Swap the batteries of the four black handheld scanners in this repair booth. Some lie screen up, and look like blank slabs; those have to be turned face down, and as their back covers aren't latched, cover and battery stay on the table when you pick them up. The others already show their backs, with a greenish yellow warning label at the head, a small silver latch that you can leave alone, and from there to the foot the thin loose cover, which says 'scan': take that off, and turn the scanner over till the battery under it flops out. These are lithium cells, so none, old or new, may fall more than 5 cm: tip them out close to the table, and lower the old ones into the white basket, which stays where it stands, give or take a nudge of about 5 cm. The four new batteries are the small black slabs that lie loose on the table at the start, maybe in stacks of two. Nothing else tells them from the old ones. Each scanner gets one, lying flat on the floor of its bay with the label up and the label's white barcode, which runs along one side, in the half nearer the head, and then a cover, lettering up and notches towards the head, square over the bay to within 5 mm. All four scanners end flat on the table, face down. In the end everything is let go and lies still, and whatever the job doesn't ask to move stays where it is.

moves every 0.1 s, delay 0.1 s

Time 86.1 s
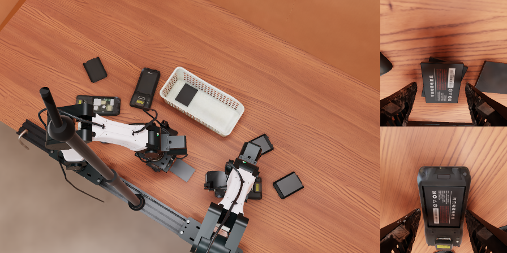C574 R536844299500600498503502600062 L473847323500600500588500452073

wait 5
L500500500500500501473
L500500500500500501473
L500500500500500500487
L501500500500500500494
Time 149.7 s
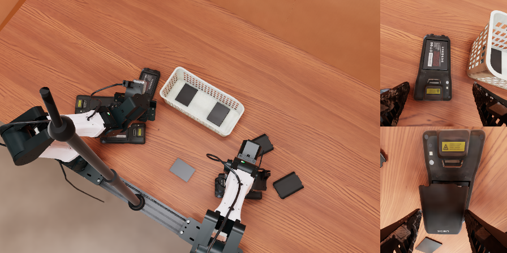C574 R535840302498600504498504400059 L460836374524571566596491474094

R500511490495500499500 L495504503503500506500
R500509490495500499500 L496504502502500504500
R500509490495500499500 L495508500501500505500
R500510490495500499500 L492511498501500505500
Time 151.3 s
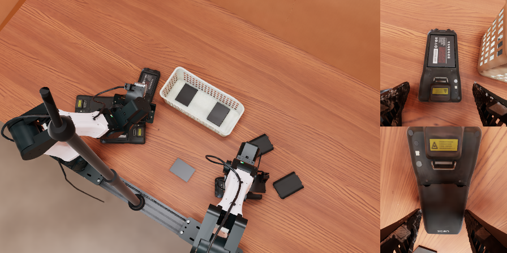C574 R535844300499600500498500400059 L458840374519571568596500473094

hold
hold
hold
R500500500500501500514
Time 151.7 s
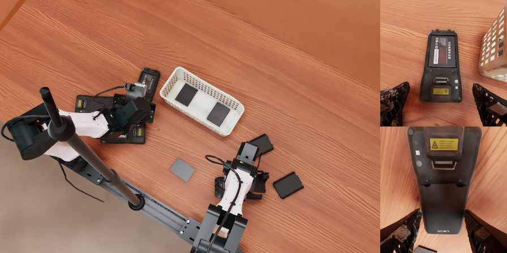C574 R535844300499600500498500400059 L457840374519571568596500473094

R500500500500501500513
R500500500500500500508
hold
hold
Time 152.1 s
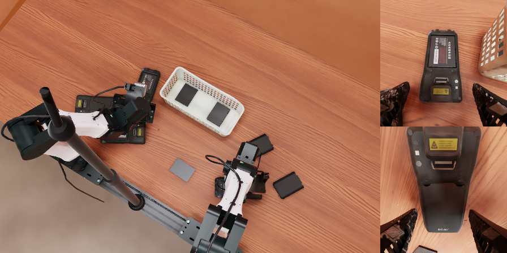C574 R535844300499600500498500400071 L457840374519571568596500473094

hold
L500506499499500500494
L500511499500500500494
L500513499
L499509500
L500506500
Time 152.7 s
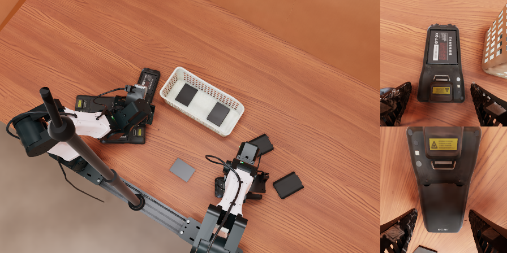C574 R535844300499600500498500400071 L457844374519571568596501473089

L501506501
L500508501
L500507501
L500506500
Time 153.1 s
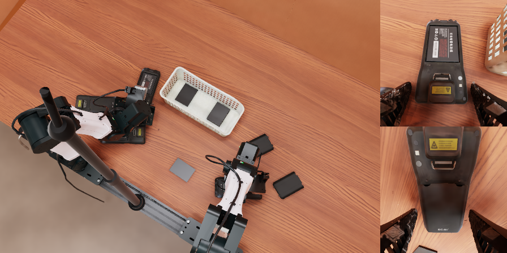C574 R535844300499600500498500400071 L457846373519571568596501473089

L501505501
L501503501
hold
hold
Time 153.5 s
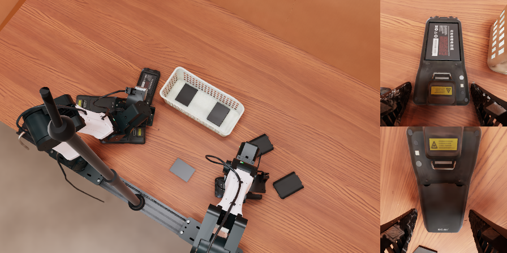C574 R535844300499600500498500400071 L457848374519571568596500473089

hold
L500501500499500500465
L500500500499500500465
L500500500499500500480
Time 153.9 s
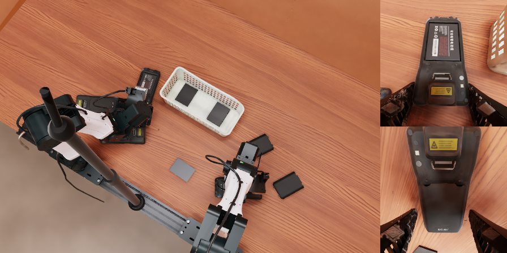C574 R535844300499600500498500400071 L457848374519571568596500473074

L500500500499500500480
L500500500499500500480
R502493505502500499500 L505486504501501496490
R504487510505500498500 L510472508502501493490
R506482514506500498500 L515462511503502490490
R506480514506500497500 L513455520503502483490
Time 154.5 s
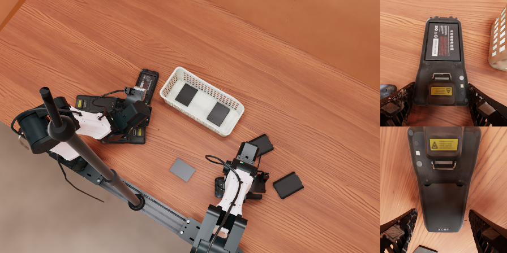C574 R535844300500600500498500400071 L455846372518573566596501472074

R505480513506500498500 L510449529502503477490
R504481511505500498500 L508447534502505474490
R504481511505500498500 L511449534501509473490
R505483511505500498500 L517459523502510479490
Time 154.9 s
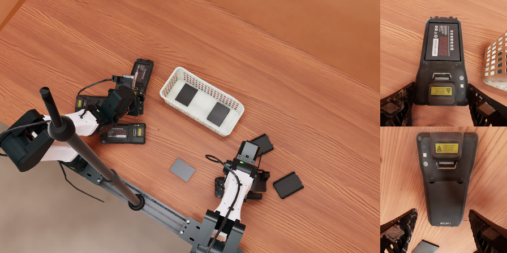C574 R535841300500600502498502400071 L452837380529571565596483476074

R502490504501500500500 L518467522501512479490
R499496497498500501500 L515472525500512477490
R499497499 L510474531499511474490
R501497502 L511476530499512473490
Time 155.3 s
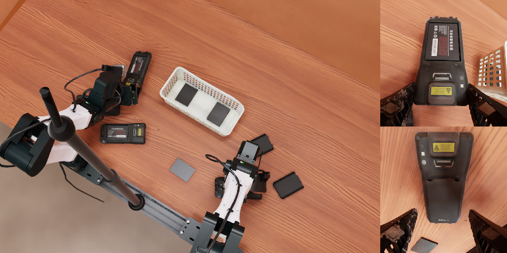C574 R535839300500600500498500400071 L450835386542568560590465476074

R501497502 L512475528499514472490
R501497502 L512474528499514471490
R501497502 L511473529500514470490
R501497502 L510473528500514470490
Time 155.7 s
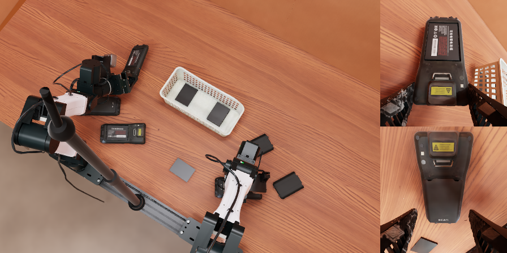C574 R535839299500600500498500400071 L447837394559561552579442479074

R501497503 L509473527499514470490
R501497503 L508473526499513470490
R502497504 L506472526499513470490
R501497504 L504473525497512470490
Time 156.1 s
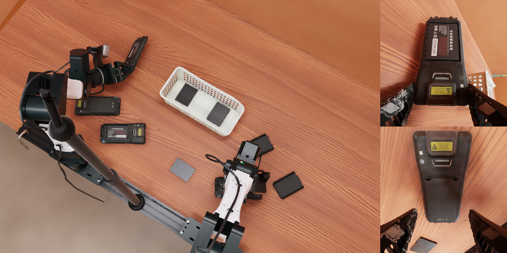C574 R535839299499600500498500400071 L446837402575548545560423481074

R501498503 L502472524497512470490
L501470523496512470490
L500469520495512471490
L499469518494512472490
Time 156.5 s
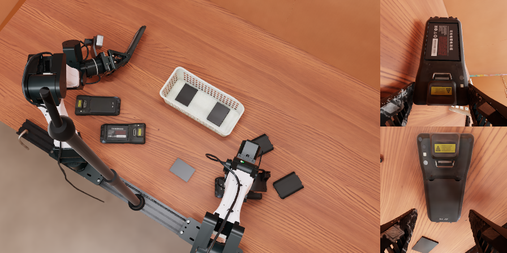C574 R535839300500600501498501400071 L445835411587530539538409486074

L499471514493512475490
L499476510491512478490
L500483505492510483490
L500489501492509487490
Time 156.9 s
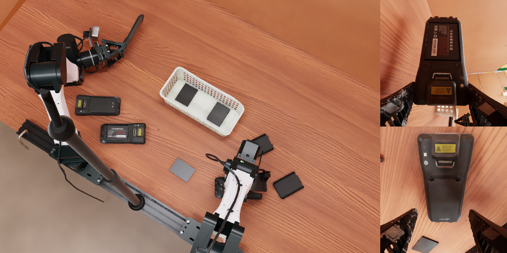C574 R535839300500600501498501400071 L444831417593511534516402487074

L500495499493507492490
L499497500496506495490
L498496501501505498490
L498496502505505499490
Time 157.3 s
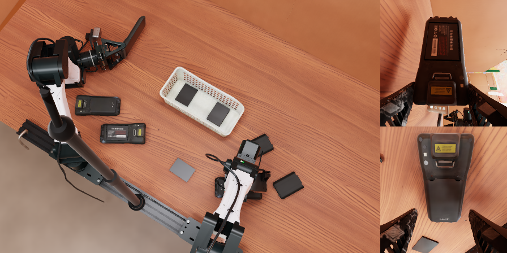C574 R535839300500600501498501400071 L444832417595506530507400498074

L499496501506504499490
L499497499506504499490
L499498497504504499490
L499497497503504499490
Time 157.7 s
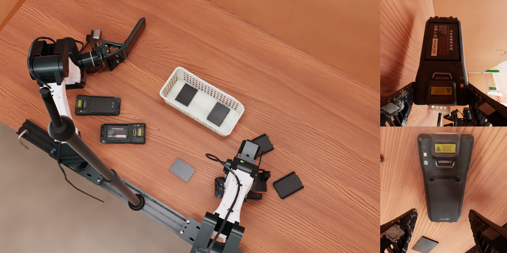C574 R535839300500600501498501400071 L444834417595506530507400499074

L499495497504504499490
L499493498505504499490
L499493498505504499490
L499493498505504499490
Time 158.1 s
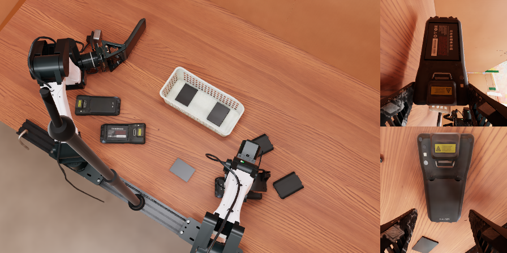C574 R535839300500600501498501400071 L444835416595506530507400499074

L499493498504504499490
L499494498503503500490
L500495500503502500490
L500495502504501500490
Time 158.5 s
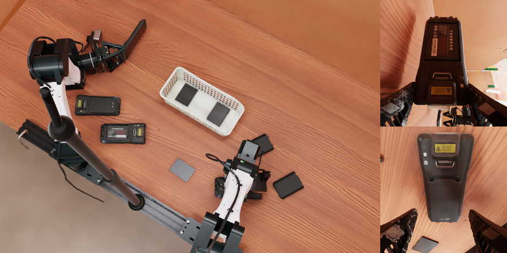C574 R535839300500600501498501400071 L444835415596505528506400499074

L500495503504501501490
L500498502
L500498501
L500495502504500500490
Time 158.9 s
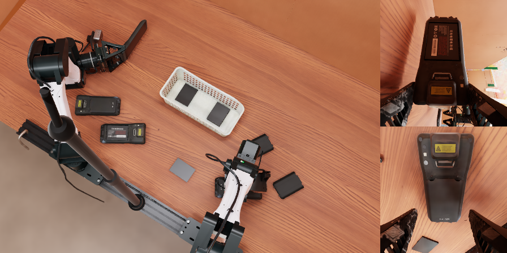C574 R535839300500600501498501400071 L444835415596505526506400498074

L499495502
L500498501
hold
hold
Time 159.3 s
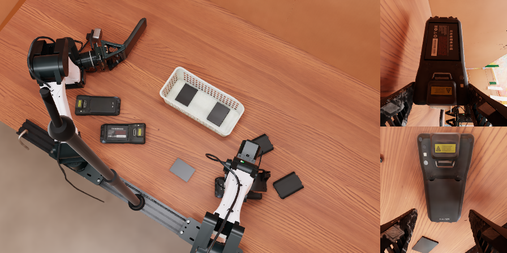C574 R535839300500600501498501400071 L444833416596504526506400494074

L500500500487499497490
L500500500476499494490
L500499500469498491490
L500496501467498490490
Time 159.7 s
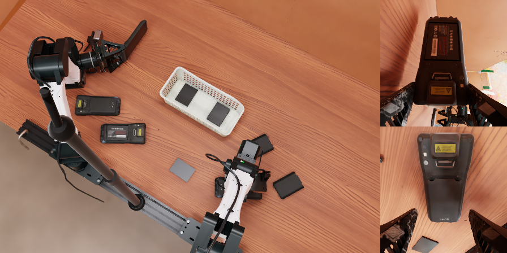C574 R535839300500600501498501400071 L444834415596505526502400509074

L500497501474498492490
L500499500483499495490
L500500499490499498490
L500501499494499499490
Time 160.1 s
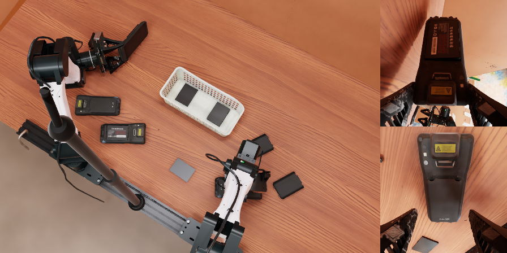C574 R535839300500600501498501400071 L444833416596504526496405530074

L500501498497499499490
hold
L500503498
L500505497497500500490
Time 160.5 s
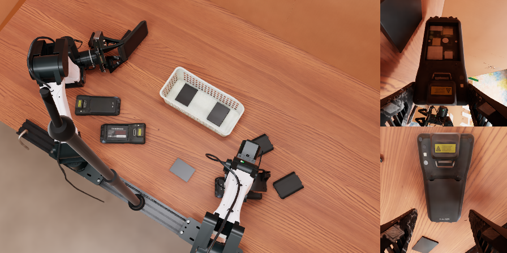C574 R535839300500600501498501400071 L444832416596504527495405532074

L500505498
L500503498
hold
hold
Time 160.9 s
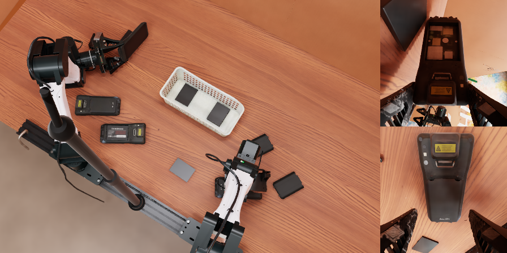C574 R535839300500600501498501400071 L444833416596504526494406535074

L500483500504500501490
L500465501506500502490
L501464503513501507490
L501468506523503513490
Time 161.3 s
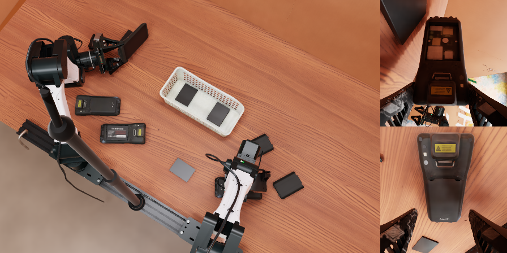C574 R535839300500600501498501400071 L444830415596506526495408539074

L503481504530505518490
L503486505539506521490
L504486505544507523490
L505487505542508523490
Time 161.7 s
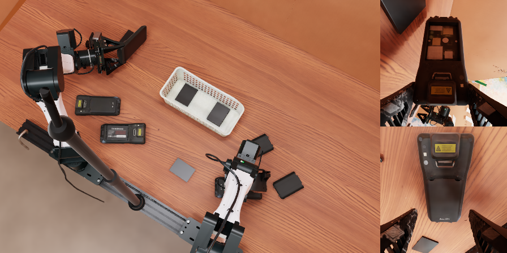C574 R535839300500600501498501400071 L444829412595518523510406533074

L507491498536509523490
L508495493531509522490
L507494494529508521490
L507494493526507521490
